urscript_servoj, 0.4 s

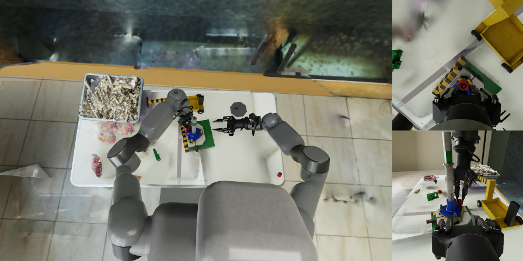R joints -8 56 -66 44 59 28 -57, 519 -46 136, 3 90 -43, 100 -3 -1, 44. L joints 12 -71 29 -55 -148 10 -80, 520 96 99, -10 -14 -98, 81 -58 0, 24. Camera 70 47 1388, 32 0 -95, 5 -100 1
servoj([-0.1334, 0.9836, -1.1588, 0.7733, 1.0262, 0.4930, -1.0017]) # right
rq_move(130) # right
servoj([0.2167, -1.2375, 0.5025, -0.9556, -2.5773, 0.1702, -1.4024]) # left
rq_move(185) # left

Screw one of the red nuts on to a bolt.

rq_move(125) # right
servoj([0.1298, -1.2812, 0.6397, -0.8521, -2.5989, 0.5009, -1.3905]) # left
rq_move(255) # left
